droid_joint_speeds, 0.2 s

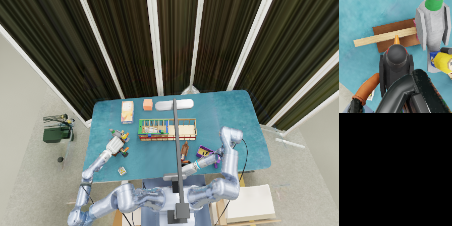R joints 79 -72 -30 -106 -116 55 -77, 218 -60 102, 42 5 -91, -66 70 -27, 30, tips -37 93 116, -59 118 140, -43 77 79, -57 76 66, -73 78 57. L joints 17 -80 -81 -98 41 -30 124, 356 386 158, 13 11 -99, 73 -68 2, 49, tips 15 88 126, 34 135 143, 30 84 80, 44 81 69, 59 84 56. Camera -103 22 1354, 51 -1 -86, -6 -100 -2

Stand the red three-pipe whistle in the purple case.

[-0.01, 0.01, -0.01, 0.02, 0.02, 0.10, 0.23, 0.65, 0.000, 0.000, 0.000, 0.000, 0.000, 0.000, 0.000, 0.000, 0.000, 0.000, 0.000, 0.000, 0.000, 0.000, 0.000, 0.01, 0.04, -0.04, 0.07, -0.03, 0.11, -0.09, 1.00, 0.000, 0.000, 0.000, 0.000, 0.000, 0.000, 0.000, 0.000, 0.000, 0.000, 0.000, 0.000, 0.000, 0.000, 0.000]
